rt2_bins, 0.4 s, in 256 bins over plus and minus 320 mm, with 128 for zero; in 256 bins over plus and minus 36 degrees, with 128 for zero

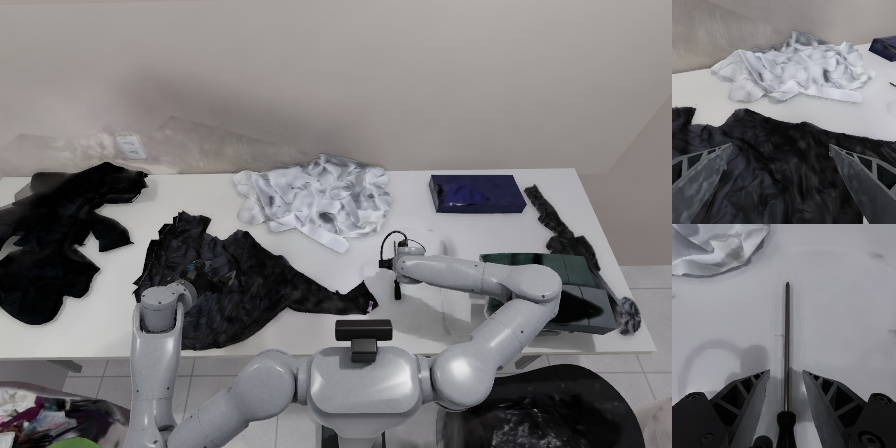R 439 -148 60, 47 -1 -88, -4 -100 -1, 27. L 353 395 206, 76 -32 -57, -38 -92 1, 83. Camera -200 39 1247, 56 1 -83, -1 -100 -2

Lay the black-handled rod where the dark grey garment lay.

0 127 128 114 128 128 128 176 128 128 128 128 128 128 0
